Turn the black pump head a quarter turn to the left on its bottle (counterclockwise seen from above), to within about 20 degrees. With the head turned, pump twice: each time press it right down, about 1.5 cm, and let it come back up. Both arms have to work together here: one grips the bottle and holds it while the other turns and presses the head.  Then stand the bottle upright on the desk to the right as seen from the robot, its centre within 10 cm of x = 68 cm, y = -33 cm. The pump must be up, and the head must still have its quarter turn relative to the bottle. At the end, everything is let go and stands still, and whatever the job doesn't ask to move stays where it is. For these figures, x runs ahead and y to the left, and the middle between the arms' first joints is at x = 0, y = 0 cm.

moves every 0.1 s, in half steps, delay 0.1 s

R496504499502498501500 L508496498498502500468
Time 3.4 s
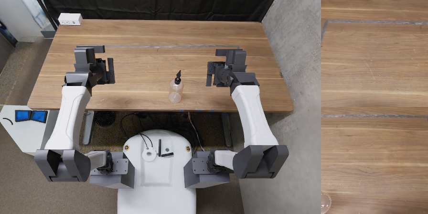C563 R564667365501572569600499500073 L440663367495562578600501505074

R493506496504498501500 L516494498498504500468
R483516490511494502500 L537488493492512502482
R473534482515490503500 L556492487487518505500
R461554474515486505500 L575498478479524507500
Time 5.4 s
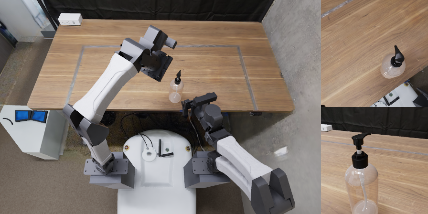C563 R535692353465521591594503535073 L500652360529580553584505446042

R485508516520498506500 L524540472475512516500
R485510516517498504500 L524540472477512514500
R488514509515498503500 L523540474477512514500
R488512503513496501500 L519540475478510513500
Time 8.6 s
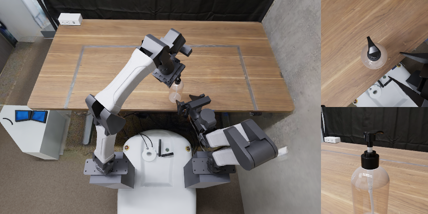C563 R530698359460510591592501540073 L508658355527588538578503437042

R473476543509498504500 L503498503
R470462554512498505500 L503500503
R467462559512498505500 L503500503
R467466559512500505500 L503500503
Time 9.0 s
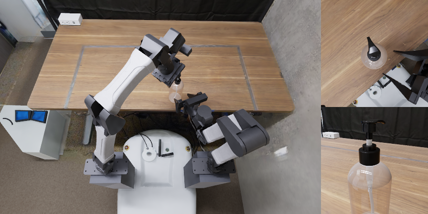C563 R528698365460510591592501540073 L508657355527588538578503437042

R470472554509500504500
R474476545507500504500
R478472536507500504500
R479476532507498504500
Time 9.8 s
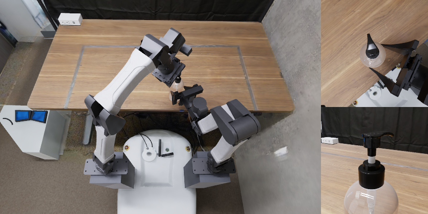C563 R524696374460506591592501540073 L508657356528588539578503437042

R483490523
R483490523
R484488520
R485488516
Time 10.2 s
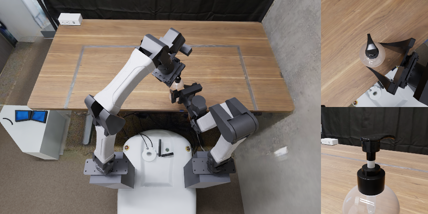C563 R523696376460506591592501540073 L508657356528588539578503437042

R487490513
R488490511
R488490511
R488490511
R488494509500498500460
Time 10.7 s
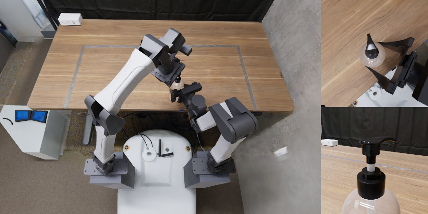C563 R523695377460505591592501540073 L508657356528588539578503437042

R491502504498500500460
R496508501496500499460
R500506500498500499460
R502506500498500500460
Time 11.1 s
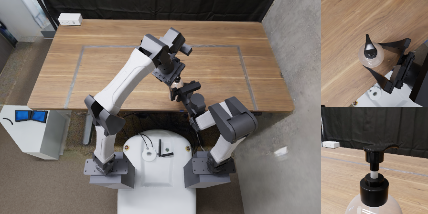C563 R521694377459505591591501541065 L508657356528588539578503437042

R502506500
R502506500
R502506500
R502506500
R502506500
R502506500
R502506500
R502504500
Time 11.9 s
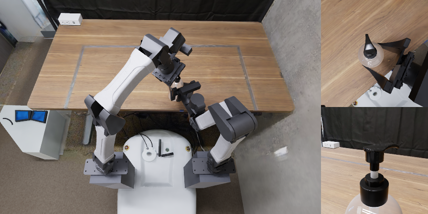C563 R521695377459504591591501541065 L508657356528588539577503437042

R501504498
R501506498
R501504498
R501504498
R501504498
R500498498 L497500503
R500490498 L493498504498498500500
R491474496498498499490 L483492508498494500500
R482460494498496499490 L474490510496490501500
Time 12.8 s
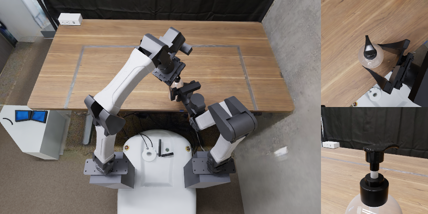C563 R521694377459505591591501541065 L509656356529587540578503437042

R456460490500490500490 L456490513493484504500
R429460488502482501490 L438490517491478504500
R410458486507478504490 L427496519487474505500
R407458487509478504490 L424504516485474506500
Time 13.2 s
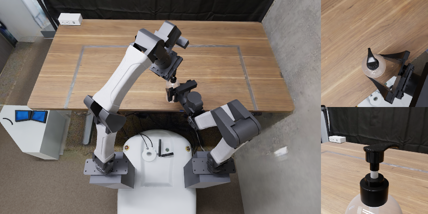C563 R513694374452511587588501548065 L503652361528585544582503443042

R418460491510480506490 L434508509485478506500
R416464493510482506490 L436508507486478503500
R414464492510482506490 L434508507486476503500
R418462493510482508490 L437508505486478503500
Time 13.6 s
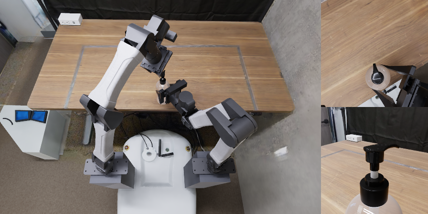C563 R501694372443511581582501557065 L495652365523586545588502452042

R414460492510482508490 L435510503486478501500
R414462492510482508490 L434512501486478501500
R422460492510484508490 L443514495486482501500
R426464491511486510490 L447520492486482501500
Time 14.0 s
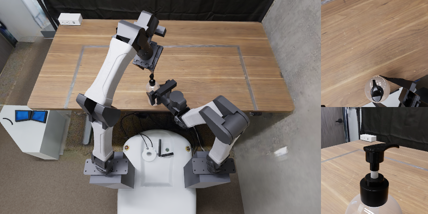C563 R489694369435512575576501565065 L487652370518587546592501462042

R435466495511488510490 L456524490486484501500
R444468497511490510490 L464520488487486499500
R456480496508492508490 L471514490493488497500
R468488495508494508490 L475512491497490497500
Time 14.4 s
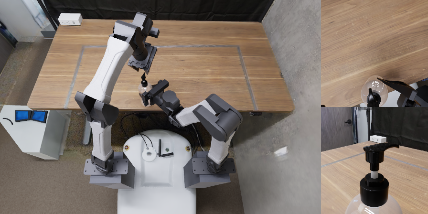C563 R481694369431510572573501569065 L482657370513590541595501467042

R472494496508496508490 L481512490501492496500
R478494495506496507490 L484500493504494493500
R482498494505496505490 L486492495506494492500
R486502495 L489492496506494492500
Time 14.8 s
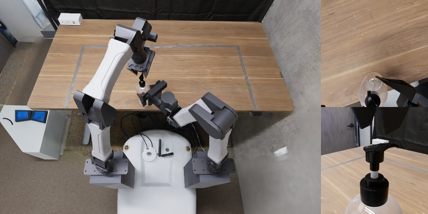C563 R479694369431507572572501570065 L481662370512591539595501469042

R486506495 L490498494504494493500
R488508495 L490500492505496495500
R490508494 L490500492505496495500
R490508492 L490496492505496495500
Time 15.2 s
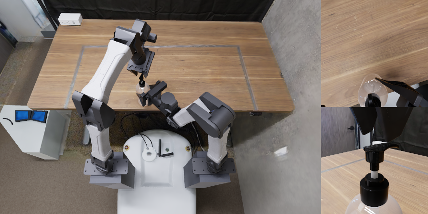C563 R479695369430505572572501570065 L481664370512591540595501469042

R492508492 L490490492505496495500
R492508492 L490486492505496495500
R492508492 L490486492505496495500
R492508492 L489486490503496495500
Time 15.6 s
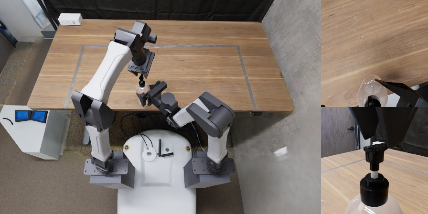C563 R479695369430504572572501570065 L481665370512590541595501469042

R492508494 L489488490503496495500
R495508495 L493492496
R497508497 L497500497
R500508498 L502504500
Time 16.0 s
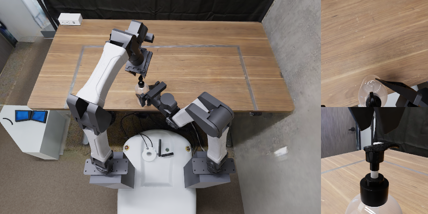C563 R478695369430504571571501570065 L479662369513589543596500471042

R500508498 L502506500
R500508498 L502506500
R500506498 L500506500
R500506498 L500504502
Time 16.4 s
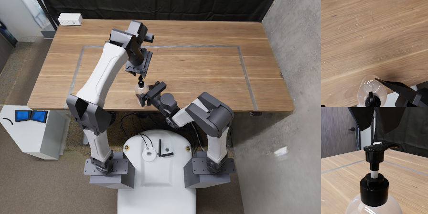C563 R478695369430504571571501570065 L480662369514589543596499471042

R500506498
R500506498
R500506498
R501506498
R501506498
R501506498 L500506500496500501500
R501506498 L500510500
R501506498 L498518500493500504500
R501506498 L499528502491500504500
R501506498 L499538502487500505500
R502506500 L499546504485500508500
R502506500 L499544502485500508500
R502506500 L499538502487500507500
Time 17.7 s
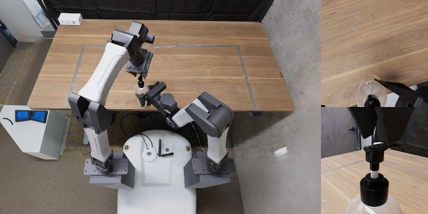C563 R478695369430504571571501570065 L480665370513591540596499471042

R502506500 L496528499491500504500
R502506500 L496522499493500504500
R502506500 L495520497493500504495
R501506498 L498516499495500503495
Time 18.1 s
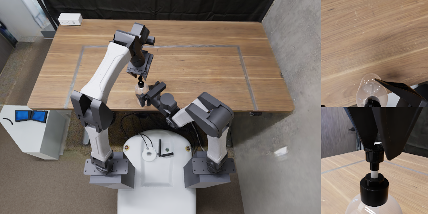C563 R478695369430504571571501570065 L480667370512592538596500471040

R501506498 L498516499495500503490
R502506500 L498516499495500503490
R502506500 L498514500495500503490
R500504498 L498512500495500503490
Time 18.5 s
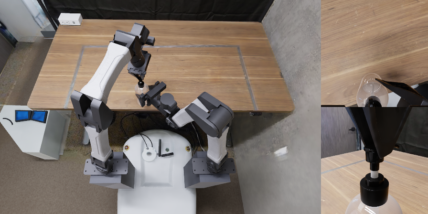C563 R478695369430504571571501570065 L480668370511592538596500471024

R502504500 L500510498496500501490
R500504500 L500502498498500500491
R500504498 L500502498498500500495
R500504498 L500502498498500500495
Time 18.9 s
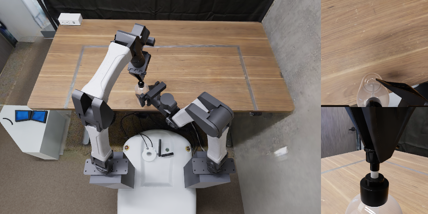C563 R478695369430504571571501570065 L480669370511592537596500471018

R500504500 L500502498494472491495
R500504500 L500502498490446482505
R500504500 L501502498484410469500
R500504500 L501504496480386459500
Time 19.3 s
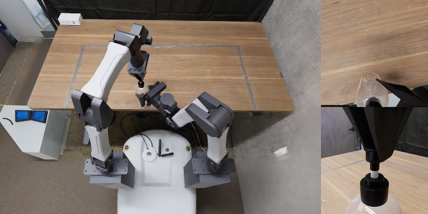C563 R478695369430504571571501570065 L479669370509593536599494490018

R502504500 L503502497479370454500
L503498497480362451500
L503496497480358451500
L504494499480356449500
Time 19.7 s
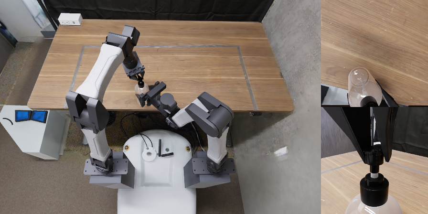C563 R478695369430504571571501570065 L479670370507594533581475552018

L506494499481370453500
L506494499482384459500
L506494499487422470500
L506494501493452481500
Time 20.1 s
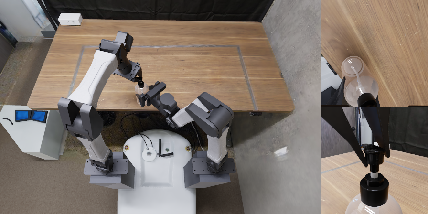C563 R478695369430504571571501570065 L479670370507595529534470589018

L506494501497476488517
L506494501500486492517
L506494499501492496510
L504490501503496497500
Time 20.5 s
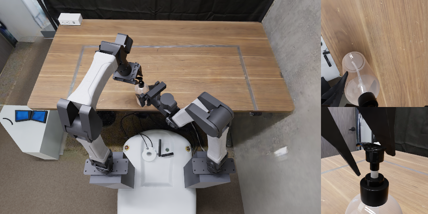C563 R478695369430504571571501570065 L479671370507596526524473593035

L504488501505498497500
L502488501506500499500
L502488501506500499500
L500478498508502498500
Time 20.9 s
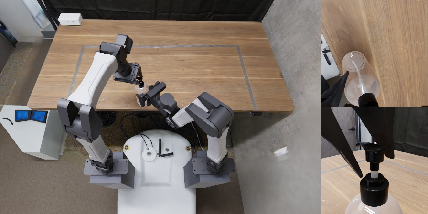C563 R478695369430504571571501570065 L479671370507596526522473594035

L497472495510502498500
L495456489513502495500
L494442485517502494500
L501442494519502493500
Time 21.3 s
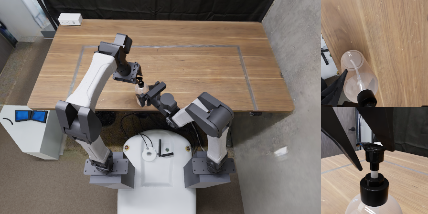C563 R478695369430504571571501570065 L479667369509595530522468592035

L503448503517502494500
L504472507509502496495
L504488509506502499495
L502490508504502499490
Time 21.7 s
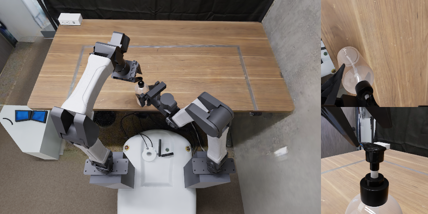C563 R478695369430504571571501570065 L480663369511593534521464591028

L502496508502502501490
L502502508500502502490
L502502508500502502493
L500502508500502502491
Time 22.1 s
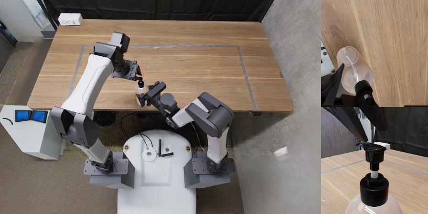C563 R478695369430504571571501570065 L480663369511593534521464591005

L500502508500502502495
L502502508500502502495
L502502508
L501502506
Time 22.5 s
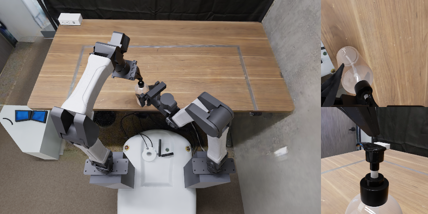C563 R478695369430504571571501570065 L480664369511593534521464591000

L499502506
L500502508
L499500506
L501498504
L500494502
L499494502
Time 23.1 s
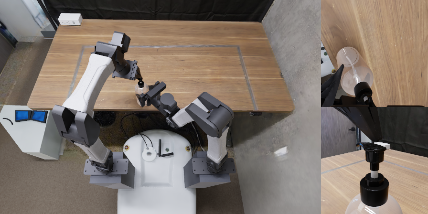C563 R478695369430504571571501570065 L480664369511594533522465591000

L499496502
hold
hold
hold
